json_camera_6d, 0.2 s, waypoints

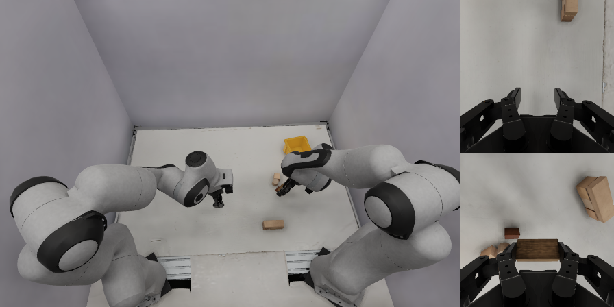R 244 166 1178, -37 55 75, -55 52 -65, 56. L -40 189 1080, 21 53 82, 5 84 -55, 50. Camera 1168, 1 -55 -84
{"right": {"position": [0.244, 0.166, 1.178], "rotation": [0.747, 0.656, -0.111, -0.552, 0.516, -0.655], "gripper": 0.056}, "left": {"position": [-0.040, 0.189, 1.080], "rotation": [0.976, -0.158, -0.150, 0.051, 0.836, -0.547], "gripper": 0.050}}

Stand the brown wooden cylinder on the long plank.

{"right": {"position": [0.224, 0.175, 1.161], "rotation": [0.628, 0.628, -0.460, -0.752, 0.337, -0.566], "gripper": 0.017}, "left": {"position": [-0.063, 0.181, 1.074], "rotation": [0.975, -0.145, -0.168, 0.032, 0.843, -0.538], "gripper": 0.050}}
